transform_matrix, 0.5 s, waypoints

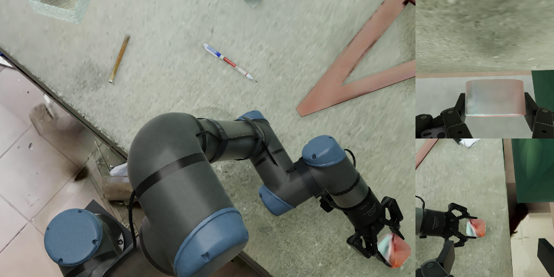R 371 -320 410, 47 -2 -88, -1 -100 2, 88. L 427 -278 89, -6 -82 -57, 100 -7 -1, 61. Camera 85 -34 1262, 22 19 -96, 64 -77 0
right matrix: 0.881 -0.006 0.473 0.371 0.006 -1.000 -0.024 -0.320 0.473 0.024 -0.881 0.410; gripper: 0.088
left matrix: 0.034 0.997 -0.063 0.427 0.573 -0.071 -0.816 -0.278 -0.819 -0.008 -0.574 0.089; gripper: 0.061

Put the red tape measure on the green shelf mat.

left matrix: -0.178 0.983 0.041 0.388 0.603 0.142 -0.785 -0.109 -0.778 -0.116 -0.618 0.107; gripper: 0.021
